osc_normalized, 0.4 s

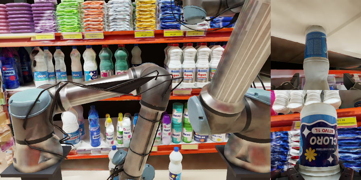R 431 -237 1028, 96 -20 -19, 20 98 0, 72. L 395 138 162, 74 52 -44, -57 82 1, 87. Camera -562 -4 861, 97 4 -24, 3 -100 -3

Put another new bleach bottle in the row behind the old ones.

[0.000, 0.000, 0.000, 0.000, 0.000, 0.000, 0.25, 0.156, 0.068, -0.125, 0.073, -0.131, 0.000, -0.99]
